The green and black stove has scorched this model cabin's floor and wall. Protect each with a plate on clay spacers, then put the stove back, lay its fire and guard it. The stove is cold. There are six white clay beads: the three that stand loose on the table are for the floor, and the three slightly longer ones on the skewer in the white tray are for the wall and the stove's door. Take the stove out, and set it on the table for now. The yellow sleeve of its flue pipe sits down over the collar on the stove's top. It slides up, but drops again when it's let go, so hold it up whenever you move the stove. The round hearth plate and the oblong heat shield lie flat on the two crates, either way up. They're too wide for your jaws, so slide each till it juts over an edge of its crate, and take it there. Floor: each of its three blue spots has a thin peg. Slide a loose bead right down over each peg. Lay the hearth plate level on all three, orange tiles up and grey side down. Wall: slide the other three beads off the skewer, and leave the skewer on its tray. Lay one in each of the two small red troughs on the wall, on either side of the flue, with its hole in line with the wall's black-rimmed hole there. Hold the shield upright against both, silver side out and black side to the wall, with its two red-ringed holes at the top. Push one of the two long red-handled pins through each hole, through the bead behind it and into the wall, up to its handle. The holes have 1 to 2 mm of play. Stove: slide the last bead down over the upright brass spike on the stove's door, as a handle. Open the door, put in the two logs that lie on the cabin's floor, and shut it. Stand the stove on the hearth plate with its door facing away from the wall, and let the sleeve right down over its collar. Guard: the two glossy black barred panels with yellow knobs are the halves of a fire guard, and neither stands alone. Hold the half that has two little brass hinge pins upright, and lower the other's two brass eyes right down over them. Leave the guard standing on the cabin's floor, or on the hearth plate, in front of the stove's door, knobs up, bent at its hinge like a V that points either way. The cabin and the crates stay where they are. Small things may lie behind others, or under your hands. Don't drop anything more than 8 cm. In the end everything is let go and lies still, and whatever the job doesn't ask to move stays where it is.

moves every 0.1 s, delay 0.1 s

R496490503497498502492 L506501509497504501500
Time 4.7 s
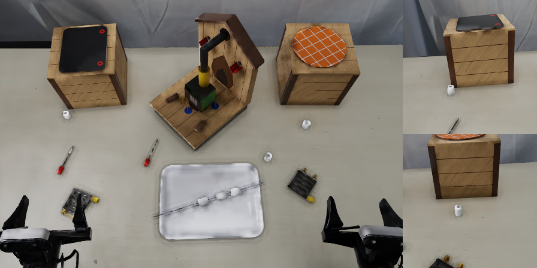C563 R579670297504524597600501495098 L425669298492516598599511506098

R492480506494496504492 L512502518495508503500
R484469515489494505484 L524500529494513505500
R478463522485492505487 L532495536494517506500
R473467530482491502482 L539492542496519505494
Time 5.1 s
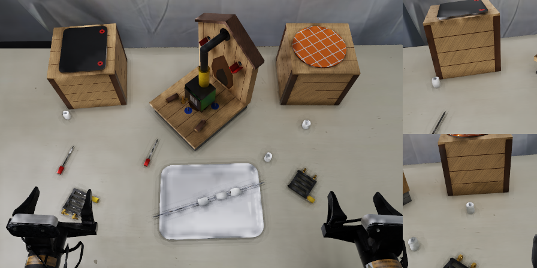C563 R575663301497535594600506501079 L431672306503527596599514493098

R469473534480491501488 L544490545497520504494
R464480540480493498483 L546492547499520502495
R462484544481494495488 L548494547499520500500
R461488548484495494486 L550498547499519498500
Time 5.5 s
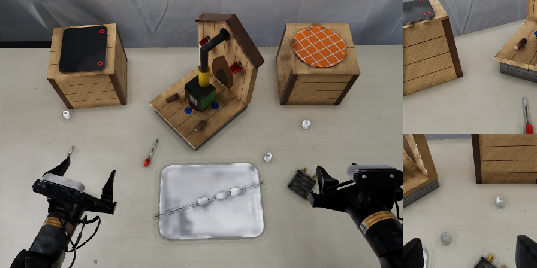C563 R562655313487556582599507511057 L444672320522534591594518470091

R460491549487495493490 L551500547499518497500
R458495548490496494495 L549502547500517495500
R456497548492497495500 L548505547500517494500
R456500548495497495500 L548507546501516493500
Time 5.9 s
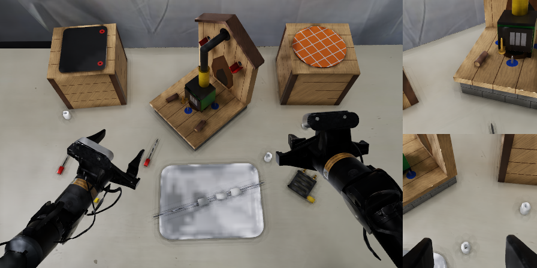C563 R548654329487569572599502515048 L459675336540537584587514453091

R456500548497498496500 L548509546500516493500
R455503547498498497500 L546511546500515492500
R455505547499498497500 L546512546500515491500
R455508546 L543514543501515490500
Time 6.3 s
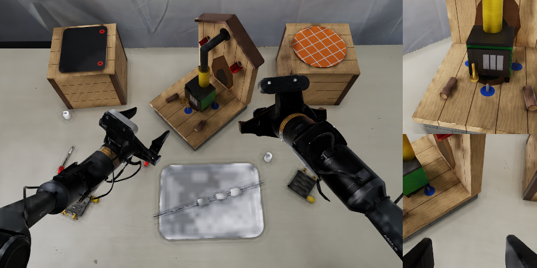C563 R532656345487572568598500519048 L474680352556535575578508438091

R455509546 L541514541501515490500
R456511546502499500500 L532511531501512491500
R456513546503499501500 L524507523500509493500
R457514544504499502500 L513502512500506495500
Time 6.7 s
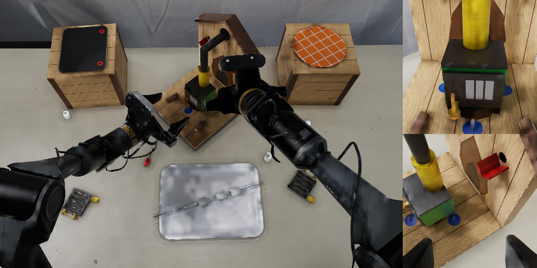C563 R516661360487572568598499520048 L484686364568530567570501428091

R458514543505499502500 L507499506501503497500
R466510534505499502500 L504497502
R474506526504499502500 L503497502
R485500516504499502500 L502497503
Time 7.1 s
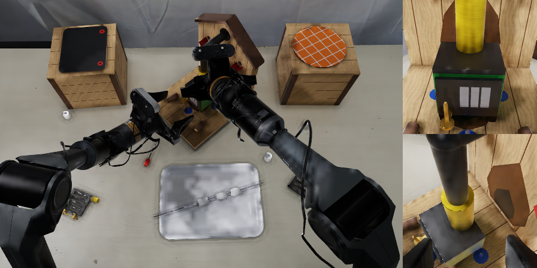C563 R505668371486571569598500520048 L486687364570529565568500427091

R492496509503499501500 L501497503
R496494505503499501500 L501497503
R497494504 L502496502
R497495503 L502496502
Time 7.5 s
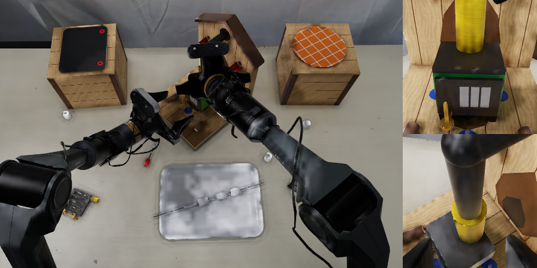C563 R503668372485570570598501521048 L486687364570529565568500426091

R497495503 L502496502
R498495503 L501497502
R498495503 L501496503
R498495503 L501496503
R498495503 L502497502
R498495503 L502497502
R498496503 L501497502
R498496502 L501496503
R498496502 L501497502
R498496502 L501497502
R498496502 L501497502
R498496502 L502497502
R498496502 L502497502
R498496502 L501497502
R498497502 L501497502
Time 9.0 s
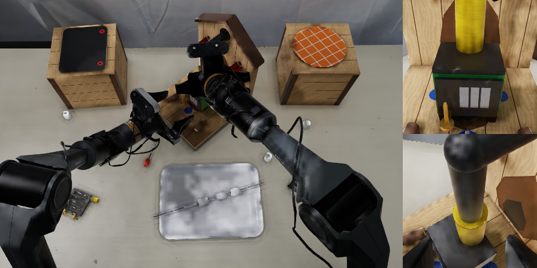C563 R503667373484569571598501521048 L486687364570529565568500426091

R499498501 L501497502
L501497502
L501497502
L502497502
L501497502
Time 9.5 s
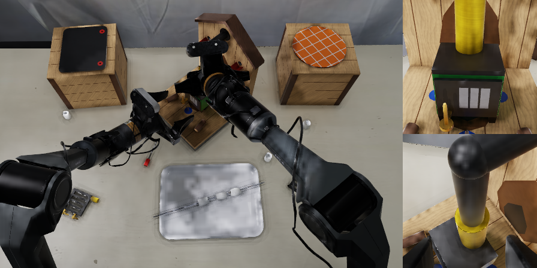C563 R503667373484568571598501521048 L486686364571528565568500426091

L501498502
L501498502
L501498502
R499504506 L500499502
R498508511
R498511516
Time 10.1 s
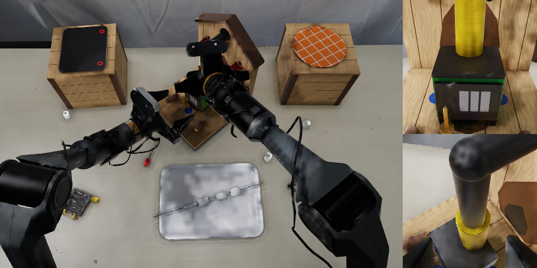C563 R502667374484568571598501521048 L486686365571528565567500426091

R500513518
R501511517
R501509514
R501506510
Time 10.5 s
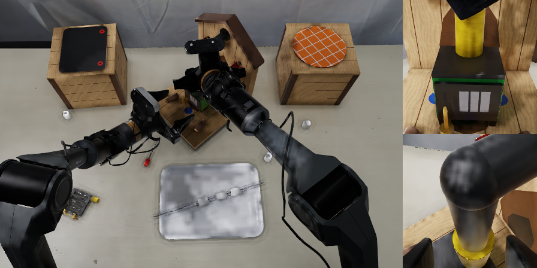C563 R501672379484568571598500521048 L486686365571527565567500426091

R501505508
R501503505
R501502504
R501501502
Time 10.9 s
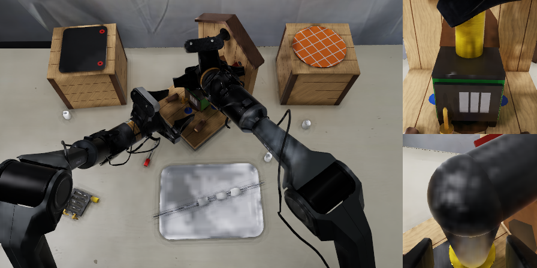C563 R501673381484568571598501521048 L486686365571527565567500426091

R502500502
R502500501500501500492
R502500501500501500492
R502500501500501500485
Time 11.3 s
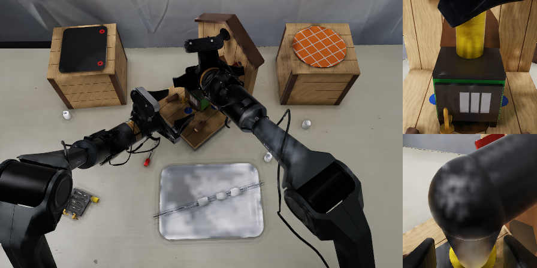C563 R501673381484568572598500521041 L486686365571527565568500426091

R502500501500500500485
R502500501500500500485
R501501501500500500485
R500501500500500500485
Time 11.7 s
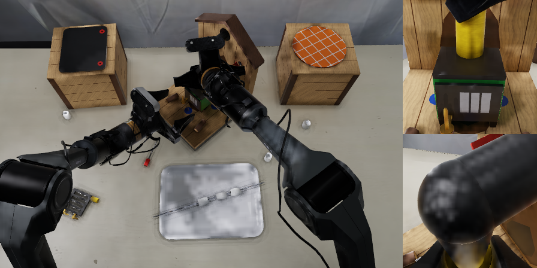C563 R502673381485568572598500521028 L486686365571527565568500426091

R500501500500500500492
R500501500500500500492
R500500500500500500492
hold
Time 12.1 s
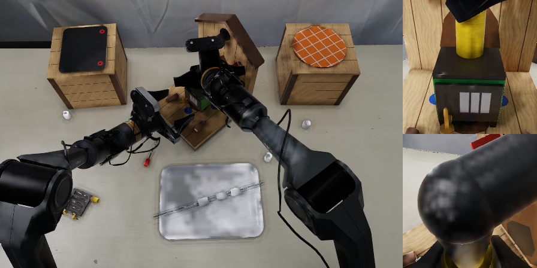C563 R502673381485568572598500521028 L486686365571527565568500426091

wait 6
L507502506
L514504513
R500492500 L520507519
R500483500 L524509521499499500500
R500475499 L522510519
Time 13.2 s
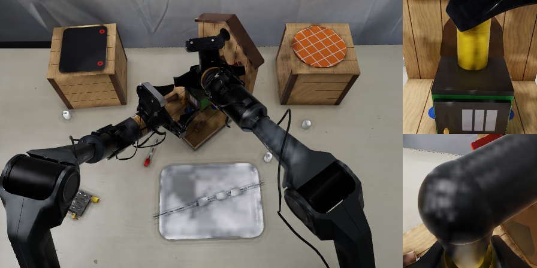C563 R502672381485568572598500520028 L492687371571525565567501426091

R500469499 L520510517
R500468499 L515508513
R501468499 L512506511
R500477499 L509505508
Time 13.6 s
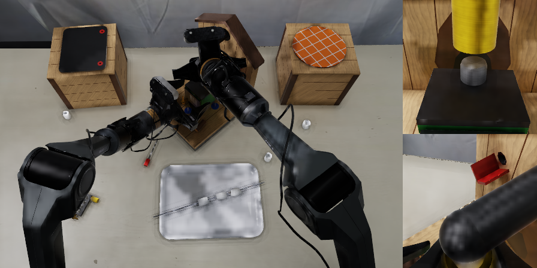C563 R502664381486569571598500520028 L497689376571525566568500427091

R500486499 L508505506
R500492500 L505504503
R500493500 L503504501
R500493500 L501503500
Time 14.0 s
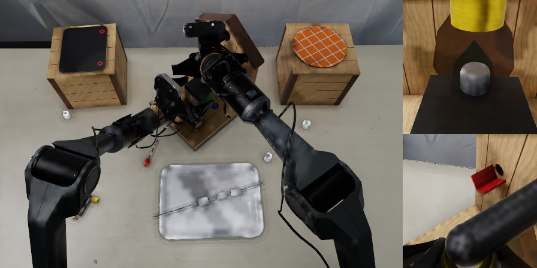C563 R502662381486569571598500520028 L499689378571526566568500427091

R499493500 L501503499
R499493500 L501503499
R500495500 L501503499
R500496500 L501503499499500501492
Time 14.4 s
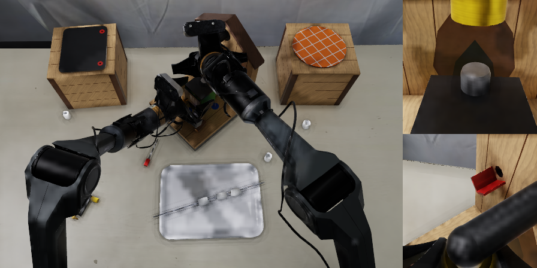C563 R502661381486569571598500520028 L499690378571526566568500427091

R499496500 L501503499499500501492
R500496500 L501502499499500501485
R500496500 L501502499499500500485
R500496500 L501502499499500500485
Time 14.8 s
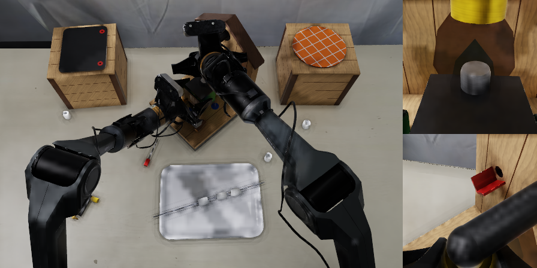C563 R502661381486569571598500520028 L499690378571526566568500427072

R499496500 L501502499499500500485
R500496500 L501501499499500501485
R500496500 L499501500499500501485
R500496500 L499501500499500500492
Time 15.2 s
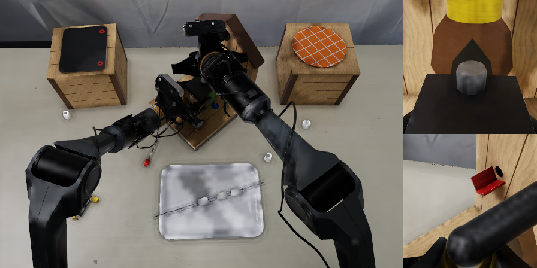C563 R502661381486569571598500520028 L499690378571526566568500427064

R500496500 L499501500499500500492
R500496500 L499501500499500500492
R500496500
R500497500
R499497500
R500497500
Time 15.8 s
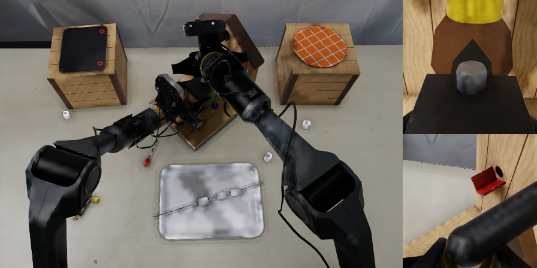C563 R502661381485569571598500520028 L499690378571526566568500427064

R500497500
R500497500
R499497500
R500497500
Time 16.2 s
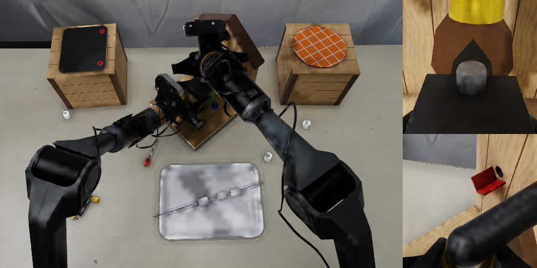C563 R502661381485569571598500520028 L499690378571526565568499426064

R500497500
R500497500
R500497500
R500497500
R500497500
R499497500
R499497500
R500497500
R500498500
R500498500
R499497500
R500498500
R500498500
R499498500
R500500500 L500495500
R500501500 L500489500
L499487499
L499485499
L498485498
L498484497
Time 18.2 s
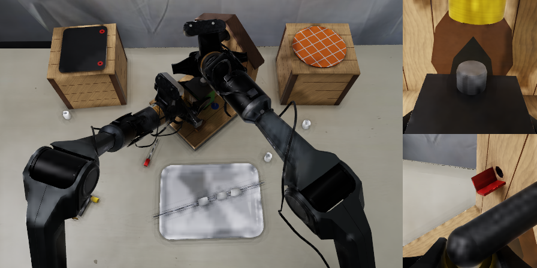C563 R502661381485569571598500520028 L499690377570530565568499427064

L498484497503500498490
L498484497503500498490
L498483497504500498490
L497482497504500498490
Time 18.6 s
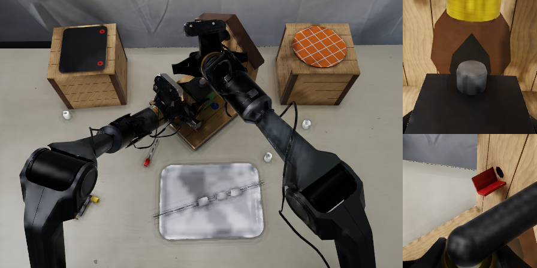C563 R502661381485568571598500521028 L498690376570531565568499427064

L495481496504500498490
L493480495504500497490
L490479493504501497490
L489478491505501497490
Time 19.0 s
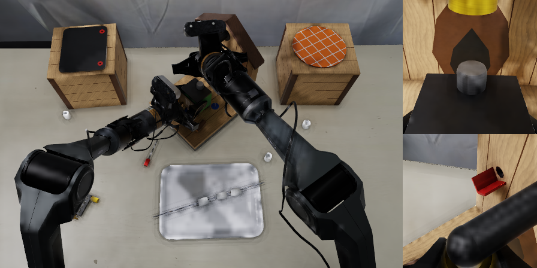C563 R502661381485568571598500521028 L495690374569532565569498427064

L489476490505501496490
L489475489506501496490
L484473484506501496490
L479470479507502496490
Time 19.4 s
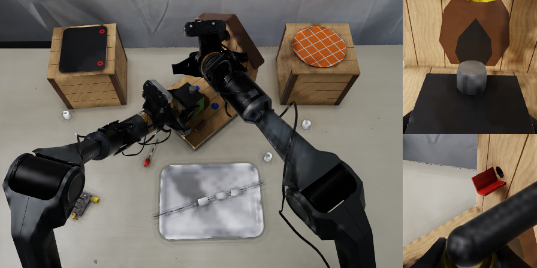C563 R502661381485568571598500521028 L490689369568534565569497428064

L474469477507501496490
L471468477507501496490
L468470483507499495490
L465471489508497495490
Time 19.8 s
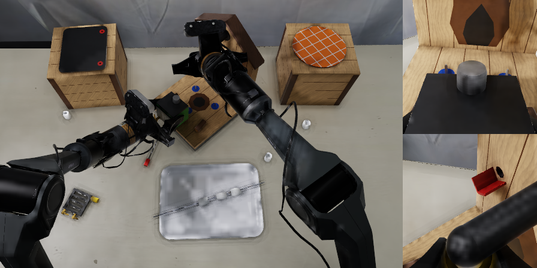C563 R502661381485568571598500521028 L478688361567536565571497430064

L473473495508497495490
L472475500508496495490
L468477503507494495490
L470477503507495495490
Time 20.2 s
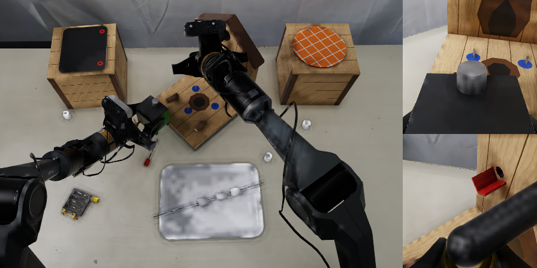C563 R502661381485568571598500521028 L466688359562536570576495435064

L467478505507493495490
L465479506508493495490
L468479506508493495490
R500506500 L467479507508493495490
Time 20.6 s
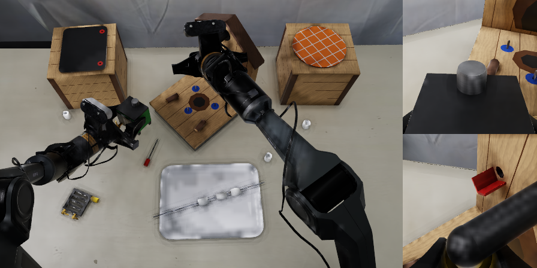C563 R502661381485568571598500521028 L453689360554536576583493444064

R500512500 L465481508508492496490
R500514500 L468482507508493496490
R499516500 L466484508508492497490
R499517500 L464485508508492497490
